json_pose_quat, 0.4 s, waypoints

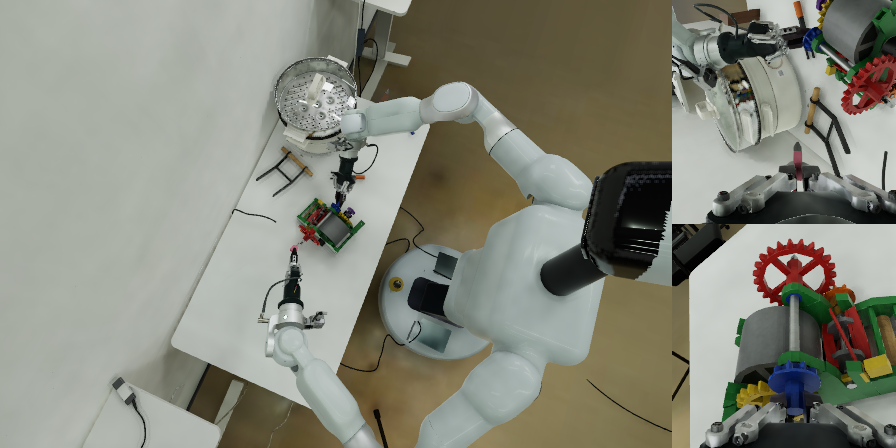R 518 -131 87, -12 79 -60, 78 -30 -55, 16. L 574 107 275, 37 -82 -44, 11 50 -86, 7. Camera 390 213 1336, 9 -21 -97, -93 -37 0
{"right": {"position": [0.518, -0.131, 0.087], "rotation": [0.424, -0.793, -0.412, -0.144], "gripper": 0.016}, "left": {"position": [0.574, 0.107, 0.275], "rotation": [0.189, -0.047, 0.846, -0.496], "gripper": 0.007}}

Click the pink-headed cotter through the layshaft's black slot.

{"right": {"rotation": [0.425, -0.793, -0.412, -0.144], "gripper": 0.000}, "left": {"position": [0.570, 0.082, 0.259], "rotation": [0.238, 0.043, 0.905, -0.350], "gripper": 0.000}}
